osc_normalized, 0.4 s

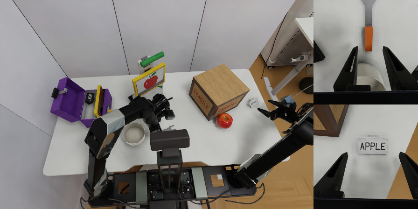R 339 -542 56, 79 45 -42, 50 -87 0, 86. L 236 47 70, 5 -20 -98, -97 -25 0, 42. Camera -85 49 829, 52 -1 -86, -5 -100 -2

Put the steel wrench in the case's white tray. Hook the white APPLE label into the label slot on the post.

[0.159, 0.070, -0.195, -0.012, 0.004, -0.017, -0.78, 0.013, -0.053, -0.236, -0.003, -0.002, -0.001, 0.12]
